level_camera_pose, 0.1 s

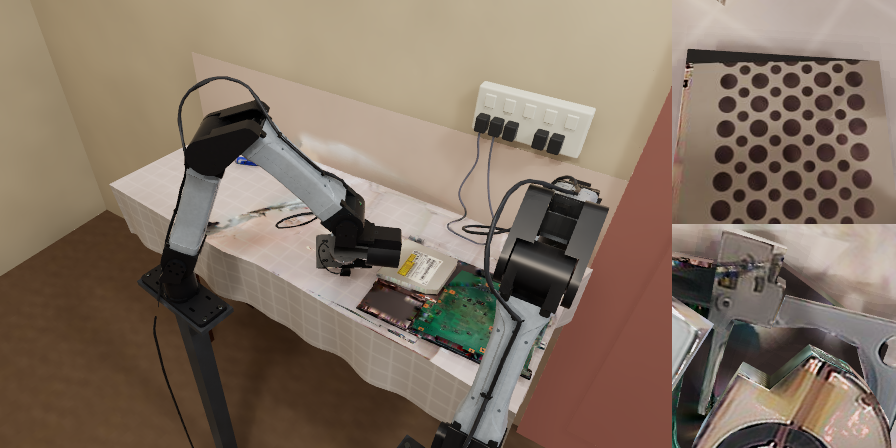R 383 734 671, 4 99 13, 96 0 -28, 47. L 17 754 795, 1 74 67, 100 -1 0, 66. Camera 783, 0 64 76, 100 0 0
R596683418504599513596500472047 L504689449501574567600499500066

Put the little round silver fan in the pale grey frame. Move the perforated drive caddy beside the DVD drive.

R597687418504599515596501473043 L503691449499572569600501500061
